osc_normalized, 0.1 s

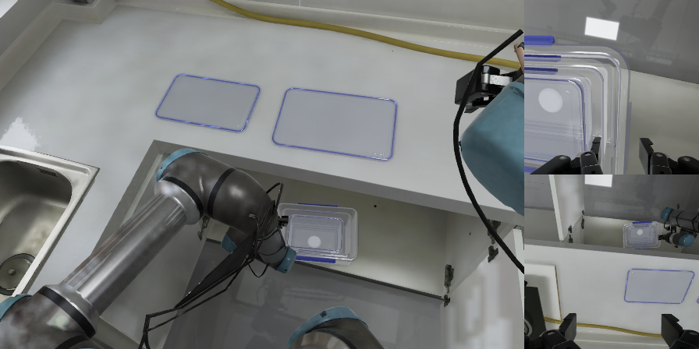R 374 -280 418, 50 -1 -87, 2 100 0, 88. L 655 99 -541, 27 -14 -95, -5 99 -16, 44. Camera -14 -72 813, 54 15 -83, 17 -98 -7

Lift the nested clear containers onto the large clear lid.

[0.000, 0.000, 0.000, 0.000, 0.000, 0.000, -1.00, 0.001, -0.005, -0.026, 0.000, 0.000, 0.000, -0.01]
